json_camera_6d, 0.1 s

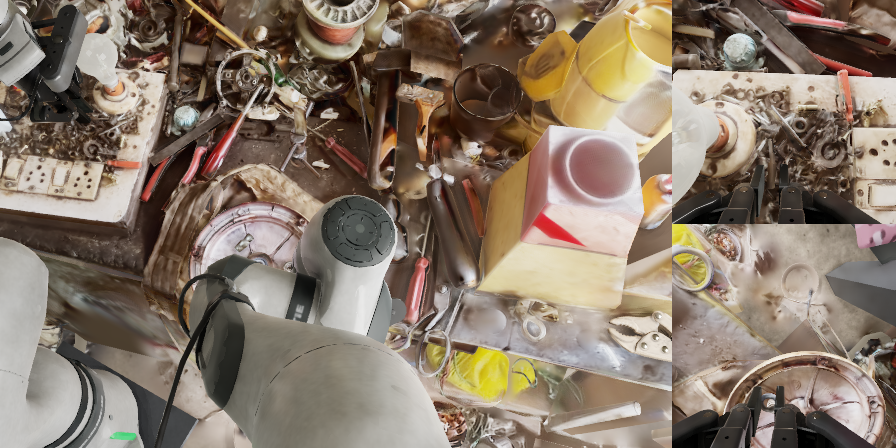R -34 88 969, -16 24 96, -87 42 -25, 16. L -396 -175 1101, 28 41 87, -11 91 -39, 16. Camera 1013, 0 -40 -92
{"right": {"position": [-0.034, 0.088, 0.969], "rotation": [0.461, 0.876, -0.142, -0.873, 0.420, -0.246], "gripper": 0.016}, "left": {"position": [-0.396, -0.175, 1.101], "rotation": [0.953, -0.014, -0.303, -0.112, 0.913, -0.393], "gripper": 0.016}}

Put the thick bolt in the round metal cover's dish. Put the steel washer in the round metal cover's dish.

{"right": {"position": [-0.070, 0.089, 0.987], "rotation": [0.520, 0.846, -0.118, -0.837, 0.477, -0.269], "gripper": 0.000}, "left": {"position": [-0.396, -0.175, 1.104], "rotation": [0.953, -0.012, -0.302, -0.112, 0.914, -0.390], "gripper": 0.016}}
